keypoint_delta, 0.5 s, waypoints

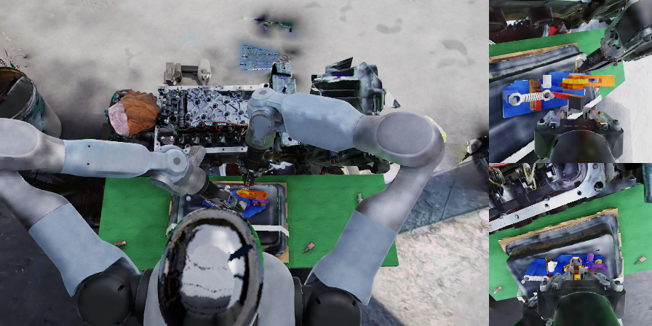R 23 1070 374, -14 93 -35, 96 4 -29, 12. L -4 1093 300, 59 78 -20, 74 -63 -24, 30. Camera 1726, 1 92 38, 100 -1 0

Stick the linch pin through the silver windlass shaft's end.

R500500500486500504514501496 L500500500478519507522481493
